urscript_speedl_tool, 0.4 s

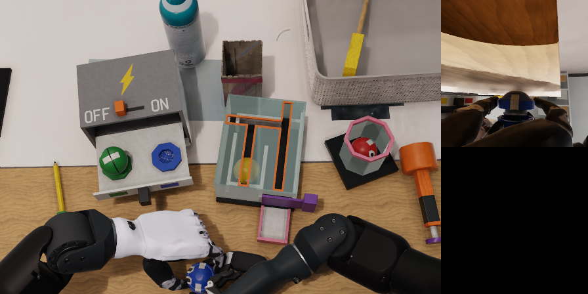R -84 862 136, -80 49 35, -38 3 -92, 45, tips -17 88 169, -16 154 178, -33 104 137, -39 104 115, -53 104 115. L -87 832 133, 27 70 -66, 94 -3 35, 42, tips 42 103 149, 42 169 146, 50 117 106, 63 116 91, 86 113 82. Camera 876, -6 92 38, 100 6 0

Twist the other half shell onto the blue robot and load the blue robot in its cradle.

speedl(in_tool([0.000, 0.000, 0.000, 0.00, 0.00, 0.00]), a=5) # right
rq_move(147) # right
set_thumb([0.000, 0.000, 0.000]) # right
set_index([0.000, 0.000, 0.000]) # right
set_middle([0.000, 0.000, 0.000]) # right
set_ring([0.000, 0.000, 0.000]) # right
set_little([0.000, 0.000, 0.000]) # right
speedl(in_tool([0.008, 0.004, 0.014, 0.01, 0.00, 0.00]), a=5) # left
rq_move(138) # left
set_thumb([0.000, 0.000, 0.000]) # left
set_index([0.000, 0.000, 0.000]) # left
set_middle([0.000, 0.000, 0.000]) # left
set_ring([0.000, 0.000, 0.000]) # left
set_little([0.000, 0.000, 0.000]) # left
